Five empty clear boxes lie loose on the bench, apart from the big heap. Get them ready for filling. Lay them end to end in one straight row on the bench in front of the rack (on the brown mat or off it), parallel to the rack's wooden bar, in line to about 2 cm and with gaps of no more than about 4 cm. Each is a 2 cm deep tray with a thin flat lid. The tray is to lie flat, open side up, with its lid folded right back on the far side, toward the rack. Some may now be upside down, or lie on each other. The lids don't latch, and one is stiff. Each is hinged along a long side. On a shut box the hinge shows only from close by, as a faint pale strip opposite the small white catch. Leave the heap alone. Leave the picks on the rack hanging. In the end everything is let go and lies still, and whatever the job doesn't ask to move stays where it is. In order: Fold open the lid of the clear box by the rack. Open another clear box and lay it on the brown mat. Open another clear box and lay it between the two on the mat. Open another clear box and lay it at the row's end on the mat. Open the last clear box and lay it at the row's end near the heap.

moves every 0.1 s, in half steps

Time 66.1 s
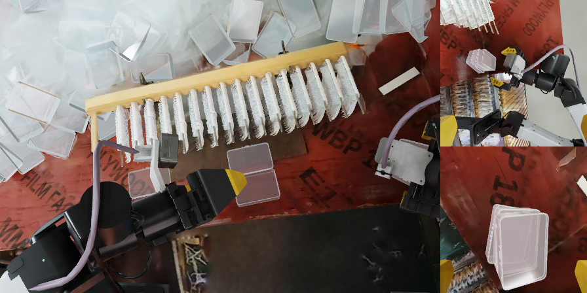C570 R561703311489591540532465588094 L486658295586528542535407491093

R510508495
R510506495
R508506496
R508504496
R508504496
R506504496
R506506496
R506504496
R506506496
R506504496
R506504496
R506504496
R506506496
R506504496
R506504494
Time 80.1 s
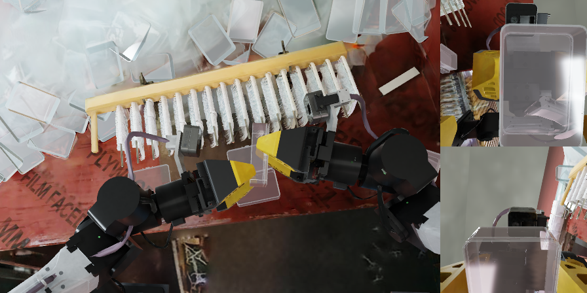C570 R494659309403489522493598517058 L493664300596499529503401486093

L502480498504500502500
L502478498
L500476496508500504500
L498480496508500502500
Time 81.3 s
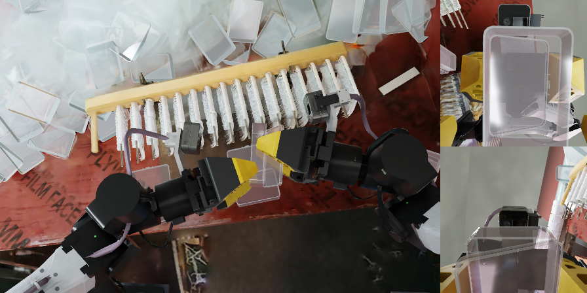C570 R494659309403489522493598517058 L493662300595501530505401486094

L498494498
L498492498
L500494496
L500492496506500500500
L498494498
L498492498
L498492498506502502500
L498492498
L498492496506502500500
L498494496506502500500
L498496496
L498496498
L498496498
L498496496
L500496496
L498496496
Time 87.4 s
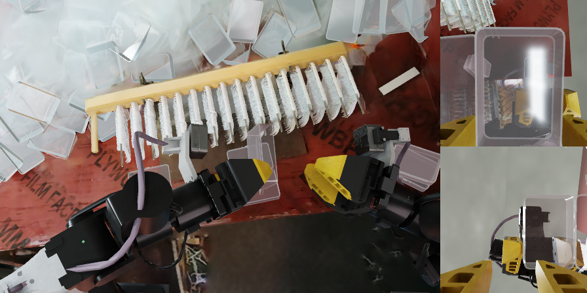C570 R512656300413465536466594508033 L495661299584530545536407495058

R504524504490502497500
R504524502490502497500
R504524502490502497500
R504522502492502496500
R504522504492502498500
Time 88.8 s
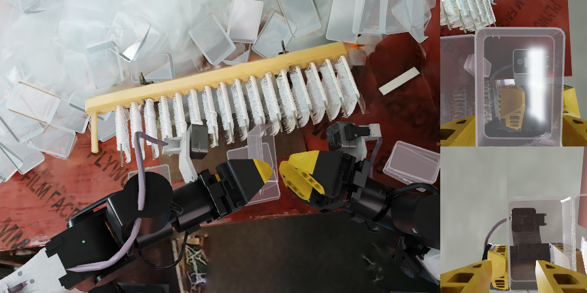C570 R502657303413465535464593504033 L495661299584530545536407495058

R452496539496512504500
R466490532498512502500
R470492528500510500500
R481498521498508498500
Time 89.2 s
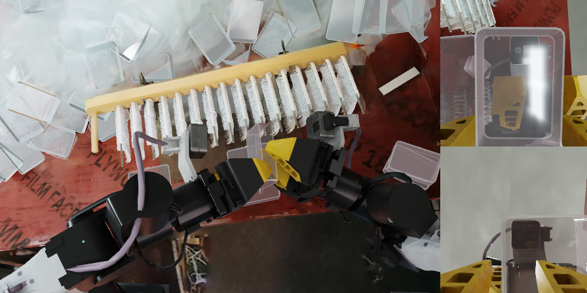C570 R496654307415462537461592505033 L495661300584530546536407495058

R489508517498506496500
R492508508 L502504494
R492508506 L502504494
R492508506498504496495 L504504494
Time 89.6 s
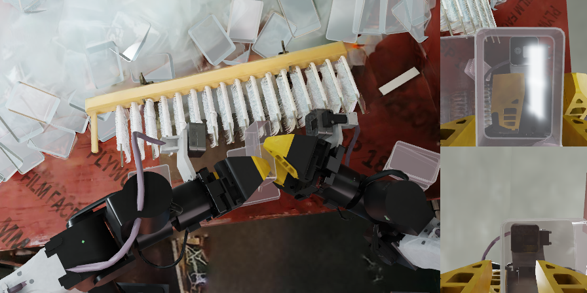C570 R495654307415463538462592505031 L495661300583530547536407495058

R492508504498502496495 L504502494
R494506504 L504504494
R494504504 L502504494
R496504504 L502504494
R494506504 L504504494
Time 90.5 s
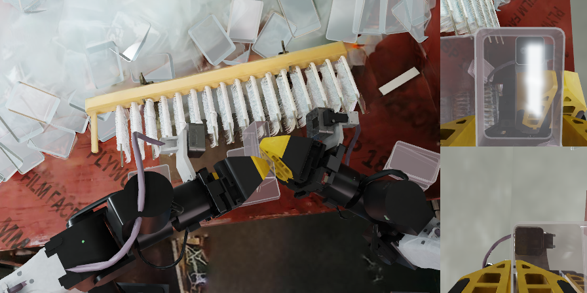C570 R495653308416462539461592506002 L494662301582531548538407496058

R494514500 L506496492500506496490
R494514498 L506496492500506496490
R494514498 L506496492498506496490
R494514498 L506496492498506496490
R494514498 L506496492498506496490
R494514498 L506496492498506496490
R494514498 L506496492498506496490
R494514498 L506496492500506496514
R494514498 L506496492500506496510
R494512500 L504496492500506496531
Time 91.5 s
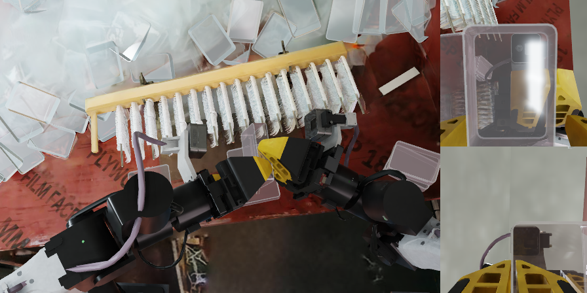C570 R495654308416463539462592505002 L495661300584530546536407495075

R498508502 L500498494500502498523
R500506502 L488498495500500500513
R502504504 L476496493
R506506506 L451494487502496506500
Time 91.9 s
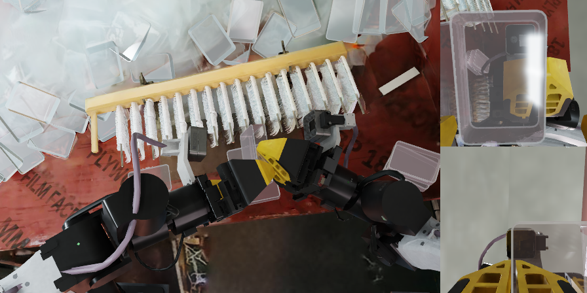C570 R494654307415464539462593504002 L494661297585531542536407495094

R512508505 L435494482505496510500
R518512505 L431502486511500521500
R522516503 L432506496518504531500
R519530489505500490499 L434514500522510541500
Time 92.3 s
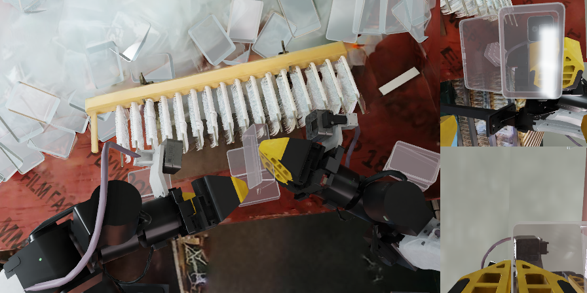C570 R495655308415464539463593505002 L483663292582542539548413494094

R513544473509498479499 L434520498525514545500
R497560450520494463499 L432518494527518545500
R488566433531492454499 L429518492527520545500
R474572423547488445499 L425518490525522547500
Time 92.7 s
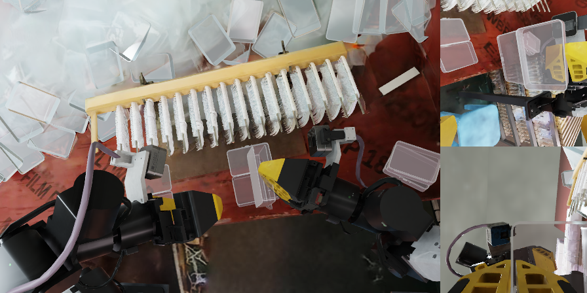C570 R493666301408481535483598509002 L471668289572560534567428484094

R466578426559486441499 L423518488525524547500
R462580438569482438499 L423518486523524547500
R463574450575480440499 L421520484521526549500
R462558460579474445499 L429518486519524545500
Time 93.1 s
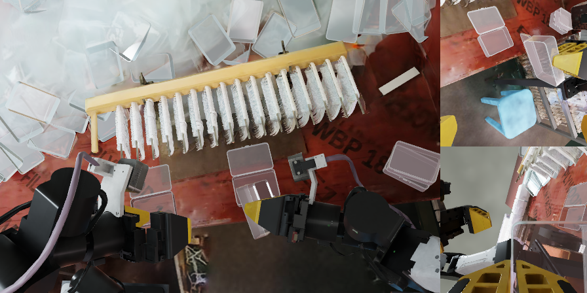C570 R487683290403511522518593532002 L458671284560575530580447473094

R458542466581470449499 L437516492516522541500
R458544472579464451499 L458512500514516529500
R461550478579462451499 L474508507511508519500
R465552484577458452499 L485506511507504512500
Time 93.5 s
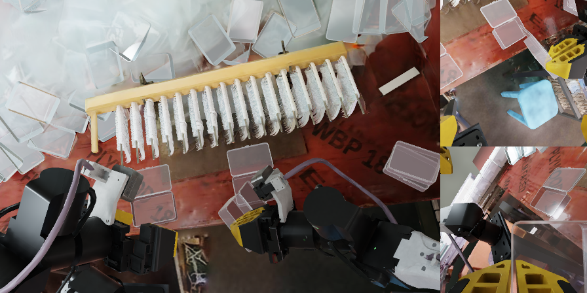C570 R480694284407537509533568565002 L453671283554579528582457463094

R467550486576454454499 L484508509505498510500
R467546492574452456499 L486508509503496510500
R466548496572450458499 L486508507500496508500
R466550500570446458499 L486508507500496508500
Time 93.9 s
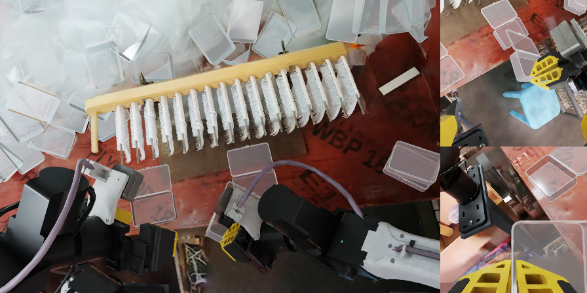C570 R476703280420560499526535590002 L453671283554580528582458462094

R468554502566442456499 L486508507500496508500
R464550508562440458499 L488508505500496508500
R459544514558438461499 L488508505500494508500
R454534531552444467499 L488508505500494508500
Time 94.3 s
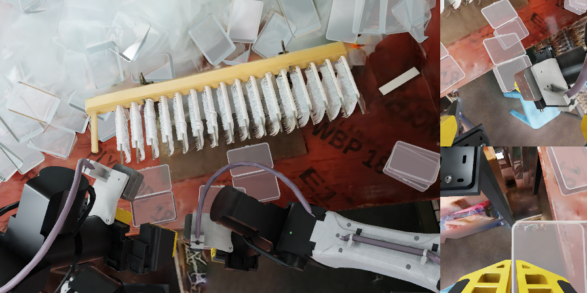C570 R470712279440580495500507600002 L453672283553580528582459461094

R450526545546452471499 L486508507500494508500
R461530554535466482499 L486508507500494508500
R473538560526478491499 L486508507500494508500
R492534542514490493499 L488508507500494508500
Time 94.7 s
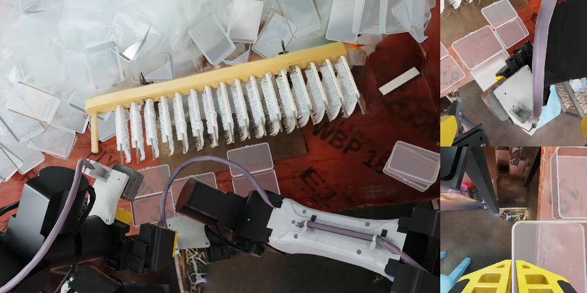C570 R463716284449586497481492598002 L453672283553580528582459461094

R504524530508496496499 L488508505500494508500
R505510524 L486508507500494508500
R503506520 L486508507500494508500
R503506520 L486508507500494508500
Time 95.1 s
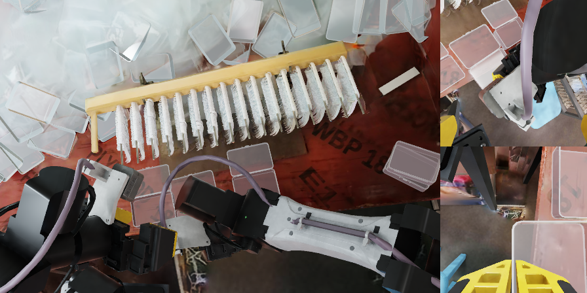C570 R464718285450587498478490597002 L453672283553580528582459461094

R503506520 L488508505500494508500
R503506520 L488508505500494508500
R503506516 L486508507500494508500
R501506510 L486508507500494508500
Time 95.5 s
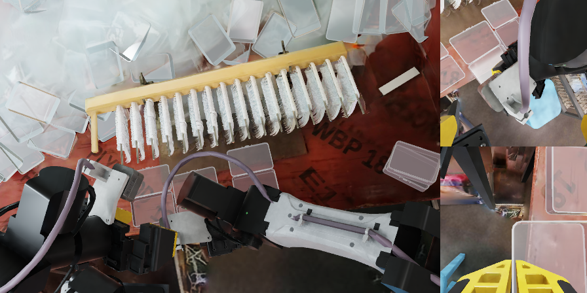C570 R464718287450587499480490597002 L453672283553580528582459461094

R498504504 L486508507500494508500
R498502502 L488508507500494508500
L488508505500494508500
L486508507500494508500
L486508507500494508500
L486508507500494508500
L488508505500494508500
L488508505500494508500
L486508507500494508500
L486508507500494508500
L486508507500494508500
L488508507500494508500
L488508505500494508500
L486508507500494508500
L486508507500494508500
L486508507500494508500
R501510512 L488508505500494508500
R499518522498502498499 L488508505500494508500
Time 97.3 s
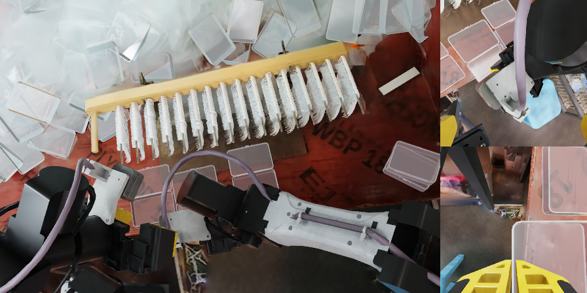C570 R464719288450587499480489597002 L453672283553580528582459461094

R502528534496502496499 L486508507500494508500
R502534538496500496499 L486508507500494508500
R502532528496498496499 L486508507500494508500
R499528516494494498499 L488508507500494508500
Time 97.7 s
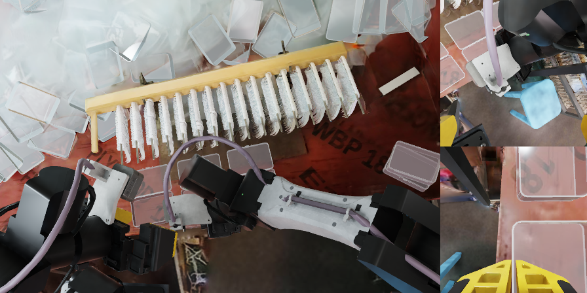C570 R464725296453588501484490598002 L453672283553580528582459461094

R496520502494494500499 L488508505500494508500
R498516494494494502499 L486508507500494508500
R497514488496494502499 L486508507500494508500
R499514486496494502499 L486508507500494508500
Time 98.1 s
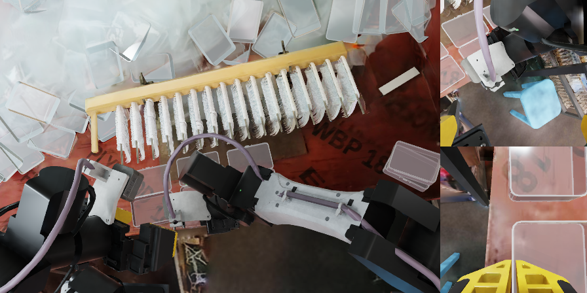C570 R463727298452588501484490598002 L453672283553580528582459461094

R503514484494494500514 L488508505500494508500
R507514484494494498506 L488508505500494508500
R509514481494494498500 L486508507500494508500
R509514483494496498500 L486508507500494508500
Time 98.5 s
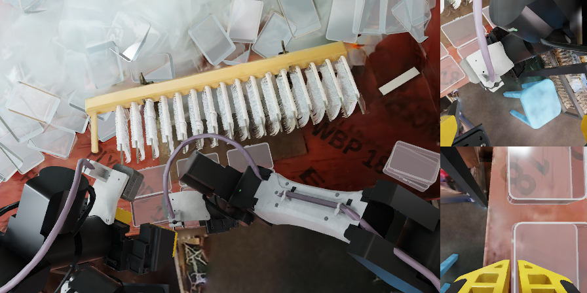C570 R463727298451587501483489598005 L453672283553580528582459461094

R509514481494496496500 L486508507500494508500
R509514481492496496500 L488508507500494508500
R509514481492496496500 L488508505500494508500
R509512481494496496523 L486508507500494508500
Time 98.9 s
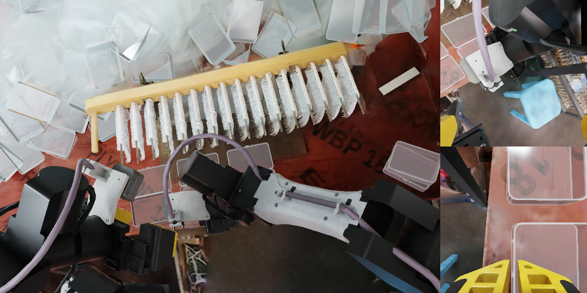C570 R463727298452587501483489598011 L453672283553580528582459461094

R509510481494496496523 L486508507500494508500
R509508483494496498515 L486508507500494508500
R509506483494496498505 L488508505500494508500
R507490484494496500500 L488508505500494508500
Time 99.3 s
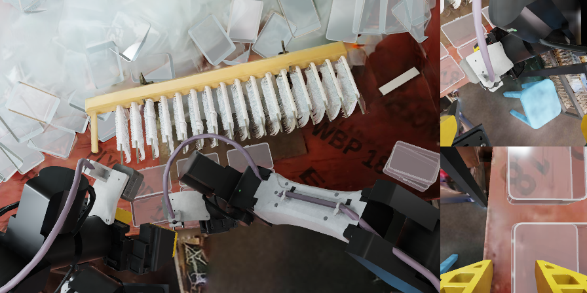C570 R463727298452587501483489598032 L453672283553580528582459461094

R503470486496496504500 L486508507500494508500
R513444489500496508500 L486508507500494508500
R522416495505498512500 L486508507500494508500
R572414498508504504515 L488508507500494508500
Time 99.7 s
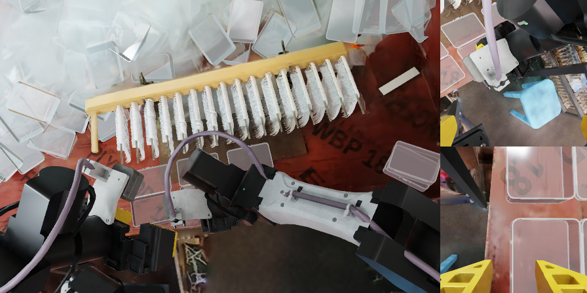C570 R465722298450587503484488598036 L453672283553580528582459461094

R618432499508508492515 L488508505500494508500
R656462501507514482520 L486508507500494508500
R669480506507516478514 L486508507500494508500
R675484508507520478520 L486508507500494508500
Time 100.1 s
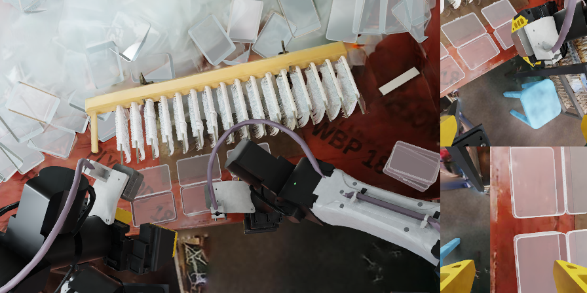C570 R489715300458591508492487599063 L453672283553580528582459461094

R673482510507522478513 L488508505500494508500
R671480510509524479519 L488508505500494508500
R671480508509526481514 L486508507500494508500
R671480510513530481514 L486508507500494508500
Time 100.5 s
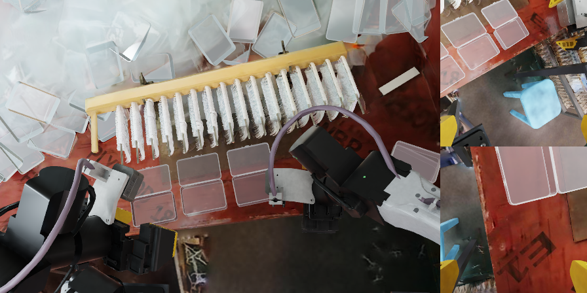C570 R517711303470594517507484598088 L453672283553580528582459461094

R669480510515534481508 L486508507500494508500
R667480515519538481500 L488508507500494508500
R667480517519540481500 L488508505500494508500
R653482513519538481500 L486508507500494508500
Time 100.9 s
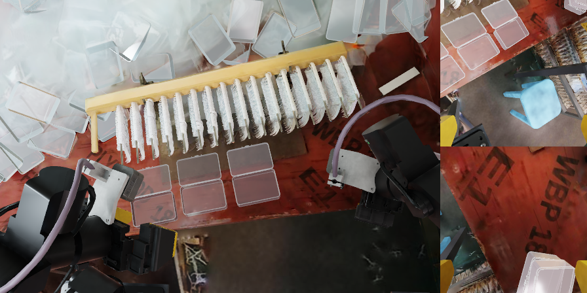C570 R544706308483593533530473592094 L453672283553580528582459461094

R639486508517534481500 L486508507500494508500
R596512505511522483500 L486508507500494508500
R562538504505514486500 L488508505500494508500
R530544498499504490500 L488508505500494508500
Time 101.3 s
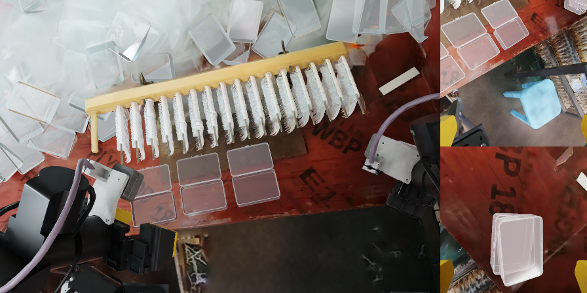C570 R558705312493590543541464584094 L453672283553580528582459461094

R518538491496500492500 L486508507500494508500
R509526487496498496500 L486508507500494508500
R507520488 L486508507500494508500
R507518486 L488508507500494508500
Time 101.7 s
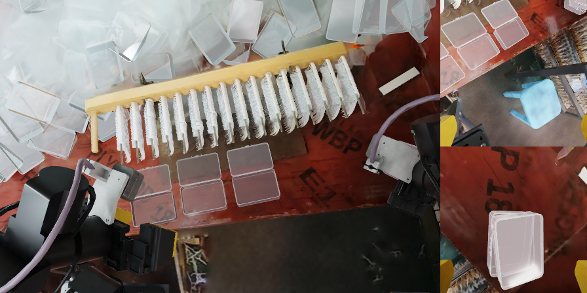C570 R559707313495590543541463583094 L453672283553580528582459461094

R505518484 L488508505500494508500
R503518484496498498500 L486508507500494508500
R503516484 L486508507500494508500
R503516484 L486508507500494508500
R503516484 L488508505500494508500
R503516484 L488508505500494508500
R503514486 L486508507500494508500
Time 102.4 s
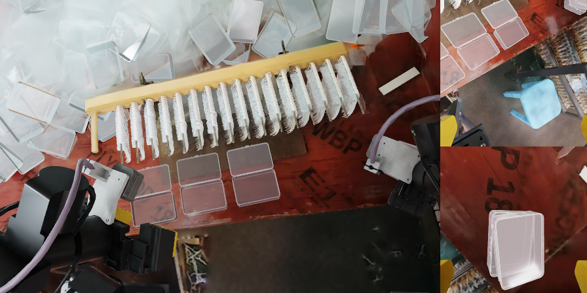C570 R559708313495590543541463583094 L453672283553580528582459461094

R503514486 L486508507500494508500
R503510488 L486508507500494508500
R501508488 L488508507500494508500
R501508490 L488508505500494508500
R501508490 L486508507500494508500
R501506490 L486508507500494508500
R501506490 L486508507500494508500
R501506490 L488508505500494508500
R501506490 L488508505500494508500
R501506490 L486508507500494508500
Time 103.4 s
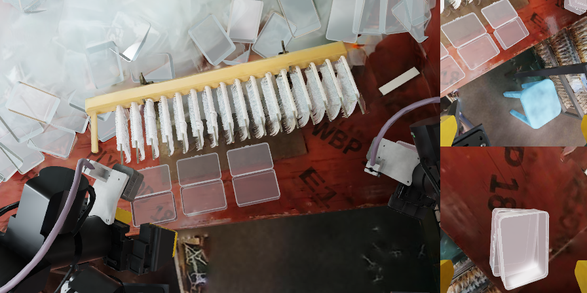C570 R560709312496591542541464584094 L453672283553580528582459461094

R502504492 L486508507500494508500
R500502494 L486508507500494508500
L488508507500494508500
L488508505500494508500
L486508507500494508500
L486508507500494508500
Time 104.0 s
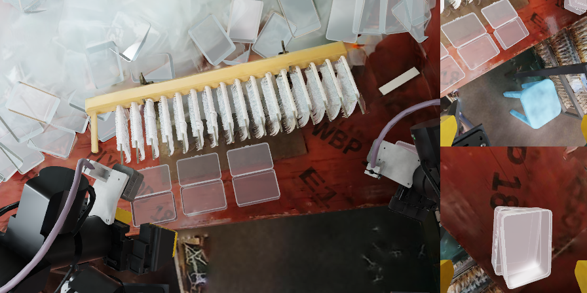C570 R560710312496591541541464584094 L453672283553580528582459461094

R502506506488498505500 L486508507500494508500
R507512516478498509500 L488508505500494508500
R508516530467494516500 L488508505500494508500
R500510542465492524500 L486508507500494508500
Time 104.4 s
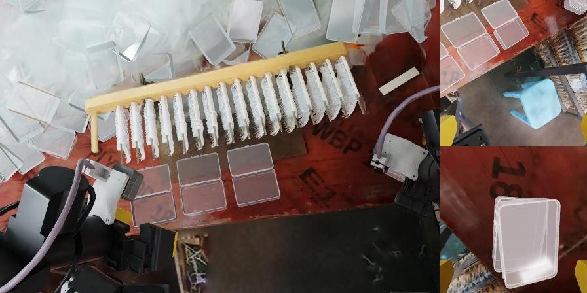C570 R563713313495596528543477587094 L453672283553580528582459461094

R494510544466488528500 L486508507500494508500
R490514543466488530500 L486508507500494508500
R484522535477488525500 L488508507500494508500
R480528527489490519500 L488508505500494508500
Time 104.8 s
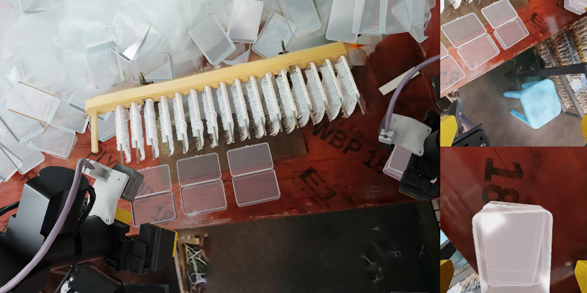C570 R564717318485598509542498591094 L453672283553580528582459461094

R477530517497494514500 L486508507500494508500
R479528517501496510500 L486508507500494508500
R484522507496498508500 L486508507500494508500
R488518497494498506500 L488508507500494508500
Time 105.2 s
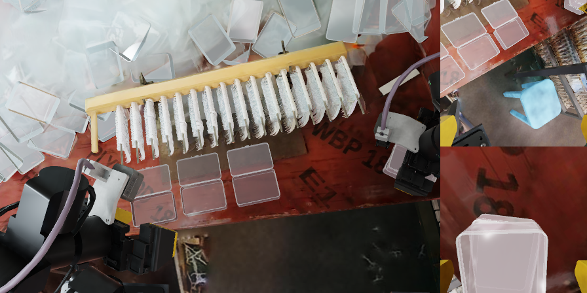C570 R563720320482598510540498591094 L453672283553580528582459461094

R490512497494500506500 L488508505500494508500
R490508499496500506500 L486508507500494508500
R490508499496500506500 L486508507500494508500
R490508499496498506500 L486508507500494508500
R490508499496498506500 L488508505500494508500
R488508499496498506500 L488508505500494508500
R488508499496500506500 L486508507500494508500
R490508499496500506500 L486508507500494508500
R490508499496500506500 L486508507500494508500
R490508499496500506500 L488508507500494508500
R490508499496500506500 L488508505500494508500
R490508499496500506500 L486508507500494508500
R490508499496500506500 L486508507500494508500
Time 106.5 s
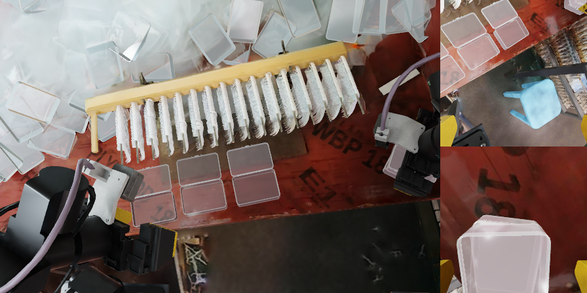C570 R562721320481598509540499592094 L453672283553580528582459461094

R492508498496500506500 L486508507500494508500
R494504498 L488508505500494508500
R496502500 L488508505500494508500
L486508507500494508500
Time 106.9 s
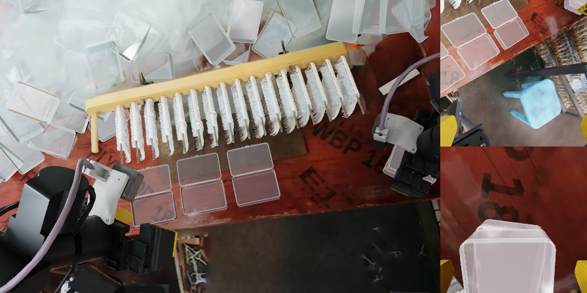C570 R562721320480598508540501592094 L453672283553580528582459461094

L486508507500494508500
L486508507500494508500
L488508507500494508500
L488508507500494508500
L486508507500494508500
L486508507500494508500
R500500500500500500460 L497502512490488503500
R500498500500500500460 L505498516480484499500
